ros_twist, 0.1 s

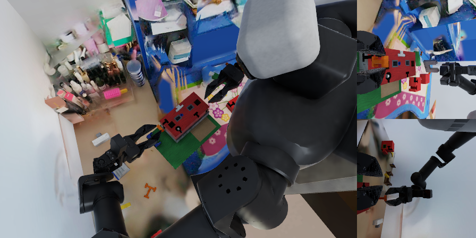R 200 -70 217, 25 97 0, 97 -25 0, 15. L 319 118 150, -26 -90 -35, -96 29 -2, 23. Camera 111 304 1000, 17 -30 -94, -86 -51 0

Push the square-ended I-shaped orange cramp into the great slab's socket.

right_twist: {linear: {x: 0.000, y: 0.000, z: 0.000}, angular: {x: 0.00, y: 0.00, z: 0.00}}
right_gripper: {position: 0.015}
left_twist: {linear: {x: 0.025, y: -0.054, z: -0.162}, angular: {x: 0.37, y: -0.09, z: 0.04}}
left_gripper: {position: 0.000}
